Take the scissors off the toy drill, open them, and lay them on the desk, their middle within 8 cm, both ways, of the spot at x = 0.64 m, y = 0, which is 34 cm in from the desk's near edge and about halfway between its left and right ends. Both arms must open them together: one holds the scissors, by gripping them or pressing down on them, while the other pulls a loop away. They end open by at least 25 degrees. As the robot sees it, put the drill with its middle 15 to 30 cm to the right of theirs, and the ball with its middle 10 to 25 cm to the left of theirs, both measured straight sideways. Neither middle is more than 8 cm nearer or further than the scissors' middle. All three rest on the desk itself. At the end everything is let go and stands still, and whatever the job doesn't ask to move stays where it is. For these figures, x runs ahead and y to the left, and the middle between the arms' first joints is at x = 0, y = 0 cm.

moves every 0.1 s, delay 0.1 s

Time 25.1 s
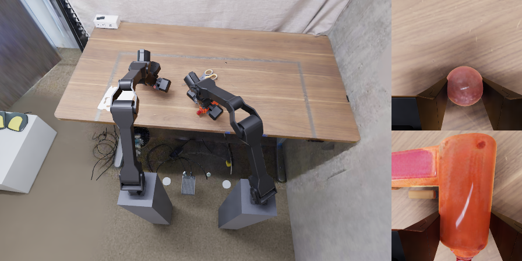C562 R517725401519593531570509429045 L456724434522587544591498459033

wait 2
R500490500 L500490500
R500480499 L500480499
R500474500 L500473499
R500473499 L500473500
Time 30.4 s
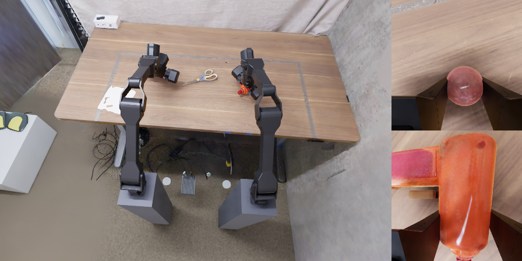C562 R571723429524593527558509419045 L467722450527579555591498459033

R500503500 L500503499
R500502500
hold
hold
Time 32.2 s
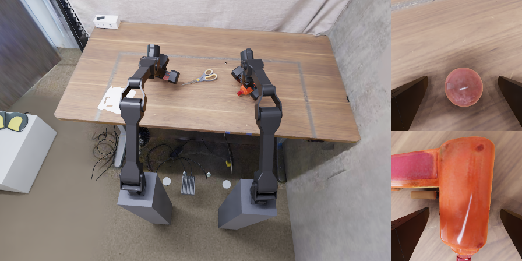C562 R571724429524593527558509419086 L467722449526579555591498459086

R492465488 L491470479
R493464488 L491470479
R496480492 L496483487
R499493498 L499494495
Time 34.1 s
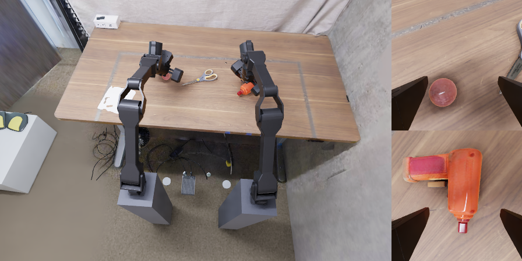C562 R567710425524593527558509419086 L474712446534573559587500450086

L570504516516518496500
L547502508511512497500
L519501503505505499500
L502500501
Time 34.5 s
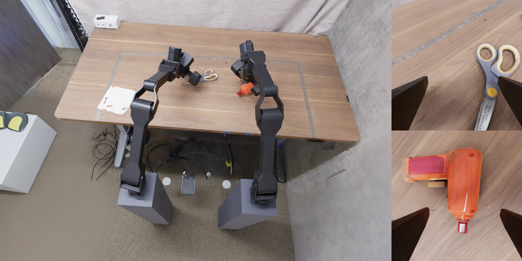C562 R567710425524593527558509419086 L502715451555557561571507430086

hold
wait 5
R499500501500498500500
R496500504500493500500
R492499510501487499500
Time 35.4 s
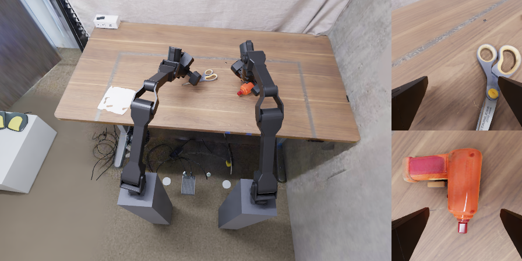C562 R567710425523593527559509420086 L501715451554557561571507430086

R487498515502480499500
R484497518504475498500
R481497519505471498500
R481495519505470497500
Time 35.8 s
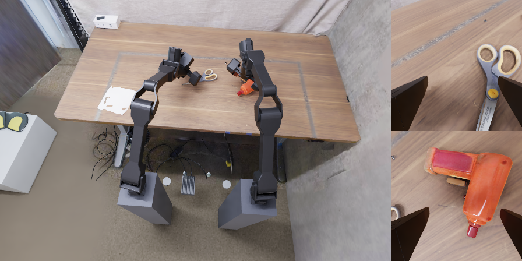C562 R563710431516592536579510440086 L501715451554557561571507430086

R482494519506471496500
R483494518507473496500
R485495515507477496500
R488496511505482496500
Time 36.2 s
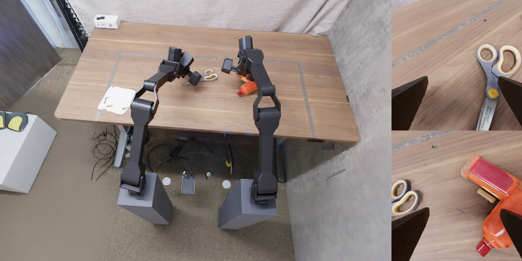C562 R557709438505589545595510471086 L501715451554557561571507430086

R492497507503489498500
R496498503502495499500
hold
hold
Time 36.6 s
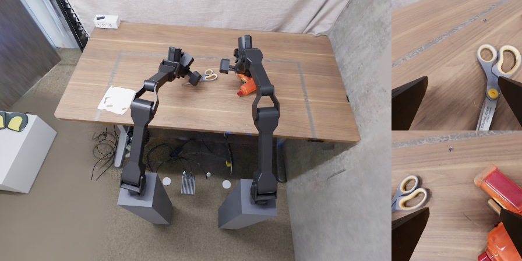C562 R554708441499587550599508489086 L501715451554557561571507430086

hold
hold
R499499501
R496502503501495499500
R493503507504489498500
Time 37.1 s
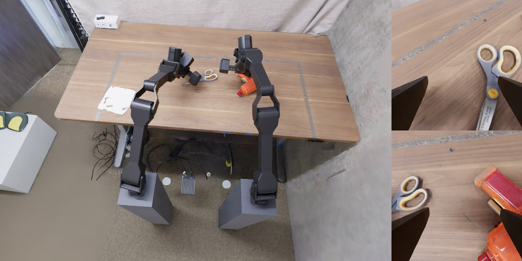C562 R554708442498586550599508490086 L501715451554557561571507430086

R490506510506484496500
R487508512507480495500
R485506513509477493500
R483507514511475492500
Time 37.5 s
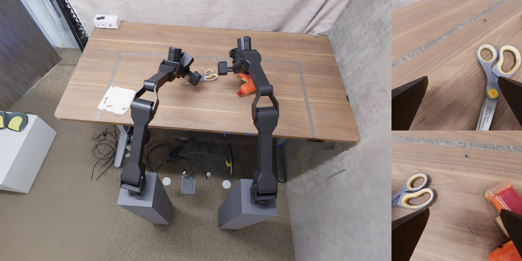C562 R549710446490582556599502514086 L501715451554557561571507430086

R483507514513475492500
R483507513513475492500
R483506512513476491500
R485504511514478491500
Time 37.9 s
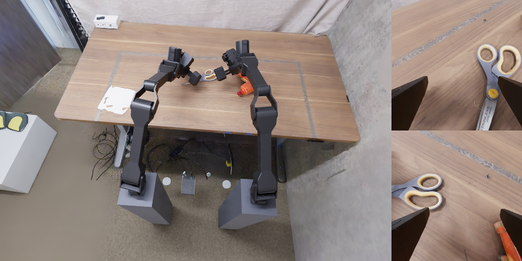C562 R543713451478574563588487547086 L501715451554557561571507430086

R487505508513480491500
R489504506511484493500
R491503504508488495500
R495502502505493497500
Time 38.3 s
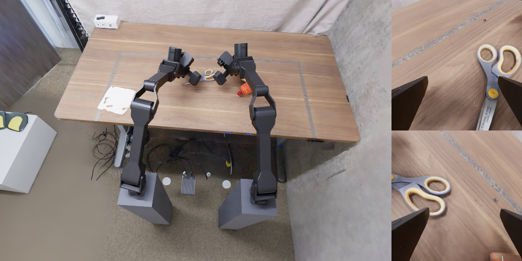C562 R538714454468567567570469564086 L501715451554557561571507430086

R498502501502497498500
hold
hold
hold
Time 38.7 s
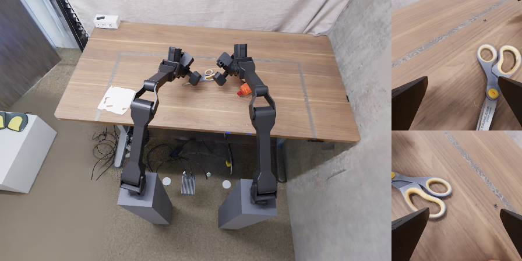C562 R537714455466566567567466566086 L501715451554557561571507430086

hold
R499502501 L500501501
R498502502 L501502501
R497502503 L502502501
R497503503 L502502502
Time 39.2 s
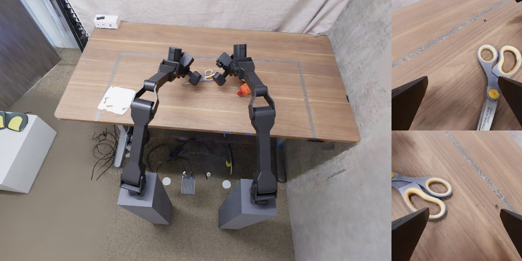C562 R537715455466566567567466566086 L502715452554557562571507430086

R497503503 L502503501
R497502503 L501503501
R497503502 L502503501
R497502502 L501503501
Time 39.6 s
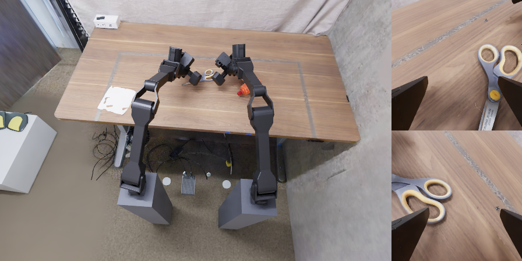C562 R536716456466566567567466566086 L502716452554557562571507430086

R498502502 L501503501
R497502502 L502502501
R497502503 L501503501
R498504503 L501502501
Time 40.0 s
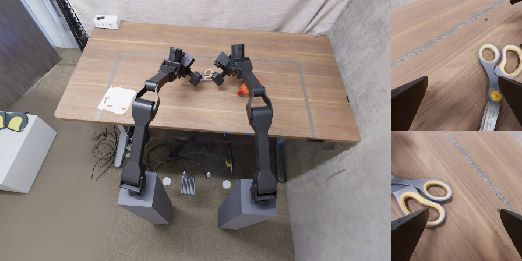C562 R535717457466566568567466566086 L502717453554557562571508430086

R498503503 L501504501
R498503502 L502503502
R497503502 L501502502
R497503503 L502504501
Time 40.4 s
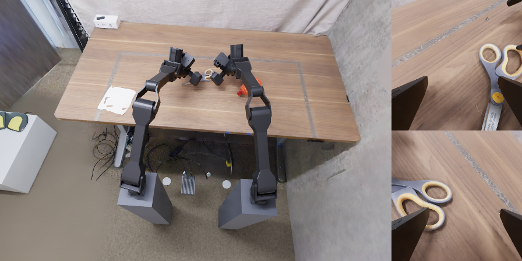C562 R534718458466566567567466566086 L503717453554557562571508430086

R497503503 L502503501
R498502502 L501502501
R499502501 L501502502
R499502500 L503504502
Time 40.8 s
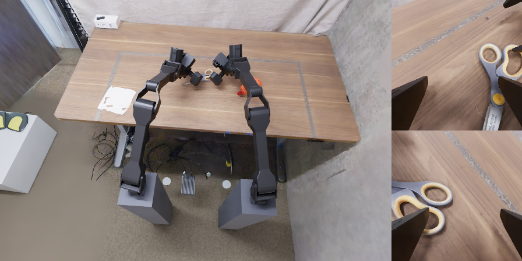C562 R534719459466566567567466566086 L503718454554557562571508430086

R500504500 L502505502
R500504500 L502504502
R500504500 L501503502
R500504500 L501504501
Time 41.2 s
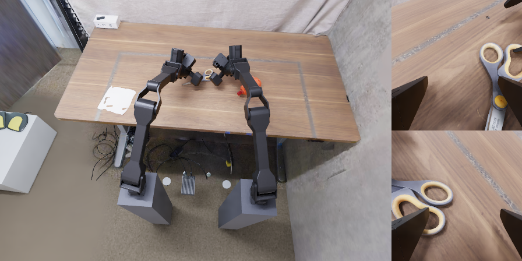C562 R534720459466566567567466566086 L504719454554557562571508430086

R500505500 L501504501
R500505500 L501505500
R500504500 L501504500
R500503500 L500504500
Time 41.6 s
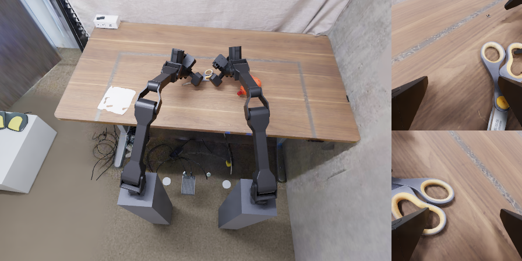C562 R534722459466566567567466566086 L504721455554557562571508430086

L501505499
L501505499
L500506500
L500505500
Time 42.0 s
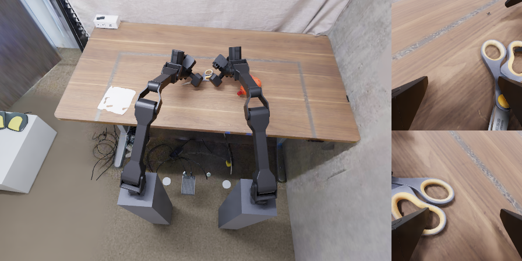C562 R534722459466566567567466566086 L504722455554557562571508430086

L500506500
L500507499
L500507499
L500500500
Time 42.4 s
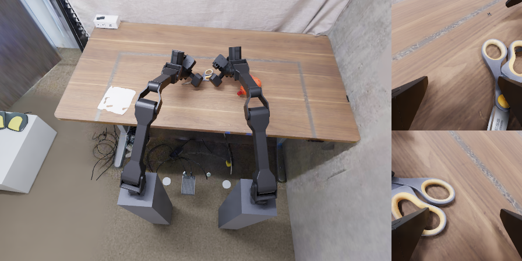C562 R534722459466566568567466566086 L504722455555556562571508430086

R500500500 L500500500500500500500
L501503499
L501503499
L500502500
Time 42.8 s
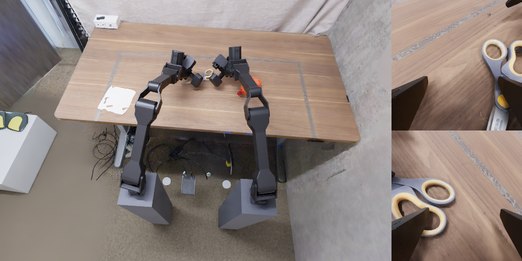C562 R533722460466566568567466566086 L504722455555556562571508430086

R502501494 L500504500
R503501489 L500506499
R503501491 L500505499
R502500491 L500505499
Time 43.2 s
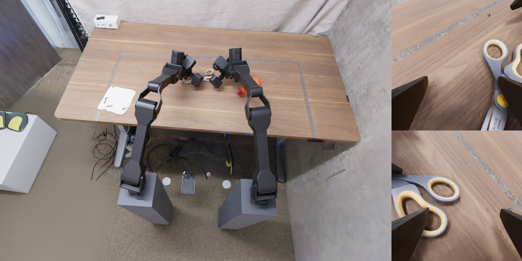C562 R534722457466566568567466566086 L504722455555555563571509430086

R502502489 L500504499
R502501490 L500503499
R502501491 L500504499
R501501491 L500504499
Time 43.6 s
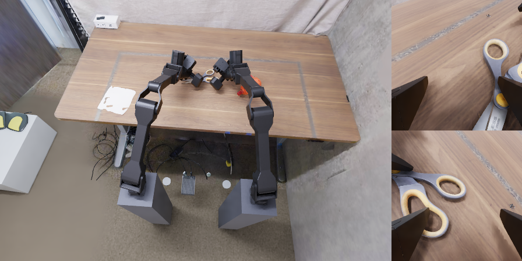C562 R534722454466565568567466566086 L505722455555555563571508430086

R501502491 L500503499
R501502492 L500503500
R501501493 L499503500
R501502494
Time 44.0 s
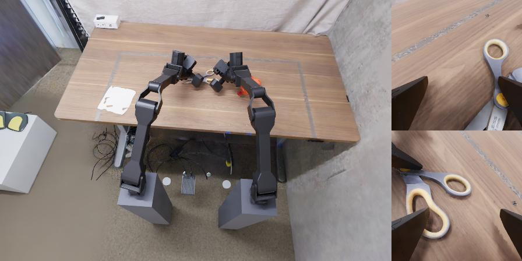C562 R534721450466565568567466566086 L505722455555555562571508430086

R500503494
R500502495 L499502500
R500501495
R500502495 L499502500
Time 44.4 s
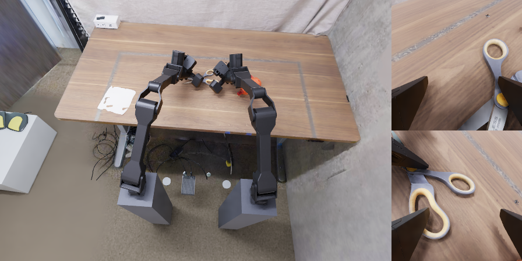C562 R533721448465565568567466566086 L505722455556555562571508430086

R501503496 L499502499
R501502497 L499501500
R500502496
R500502495
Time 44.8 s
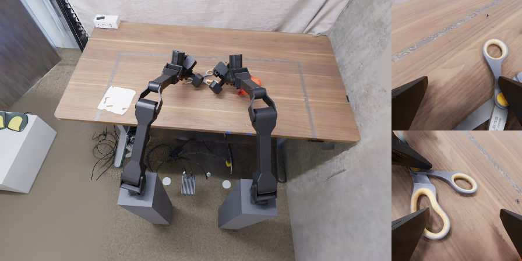C562 R533721447465565568567466566086 L505722455556555562571508430086

R500503495 L499502500
R500502495 L499501500
R499502495
R499503495
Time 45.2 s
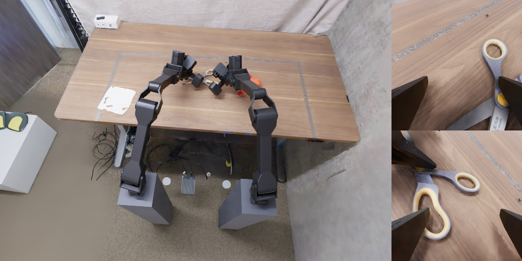C562 R532721445465564568567466566086 L505722455556555562571508430086

R500503497
R501502498
R501502499
R501503499
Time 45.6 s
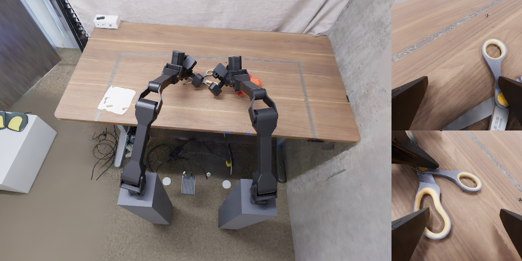C562 R532721444466564568567466566085 L505722455556555562571508430086

R500502499
R501502499
R500502499
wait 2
R502485497 L497486497
R504470495 L495471494
R507461491 L490463488
R509458487 L489459485
R506475490 L494474490
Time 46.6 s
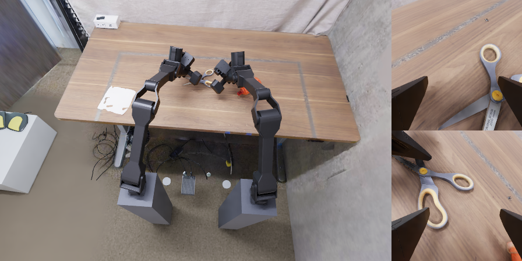C562 R534712441467566567567466566085 L502714452554557562572508431086

R502491497 L499489497
R500497501 L502494500
R499496501 L502495500
R499496501 L501495500
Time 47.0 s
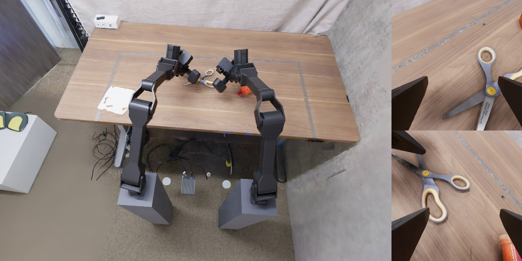C562 R536708439467566567567466566085 L500711450554557562571507430086

R499497501 L501495500
R500497501 L502495500
R500498500 L501497501
L501498501
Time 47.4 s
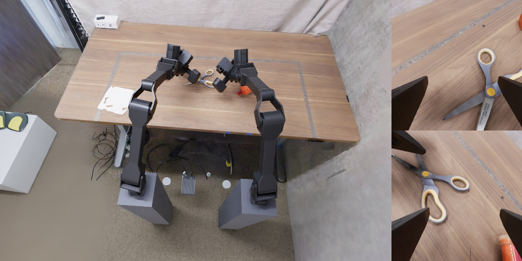C562 R536708439467566567567466566085 L500710450554557562571508430086

L499500500
hold
hold
hold
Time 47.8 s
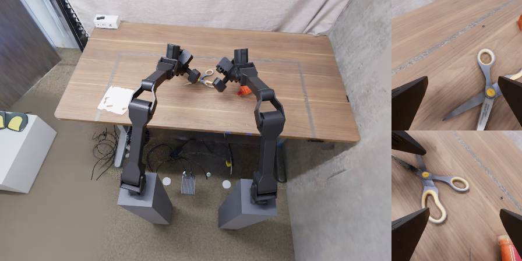C562 R536708440467566568567466566085 L500710450554557562571508430086

hold
hold
hold
hold
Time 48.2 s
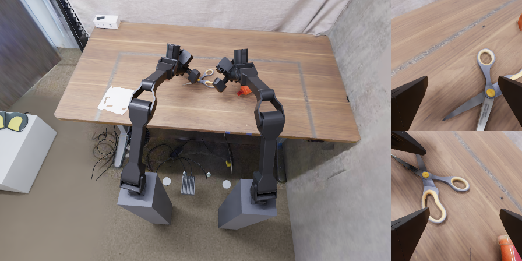C562 R536708439467566568567466566085 L500710450554557562571508430086

hold
hold
hold
hold
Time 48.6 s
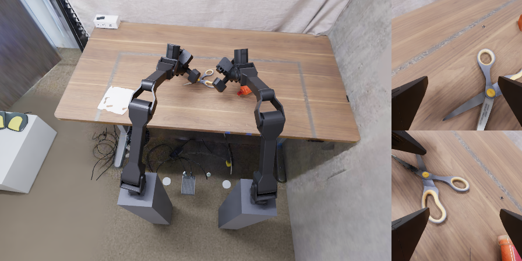C562 R536708439467566568567466566085 L500710450554556562571508430086

hold
hold
hold
hold
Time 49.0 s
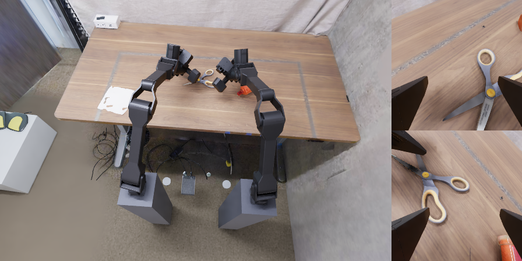C562 R536708439467566568567466566085 L500710450554556562571508430086

done
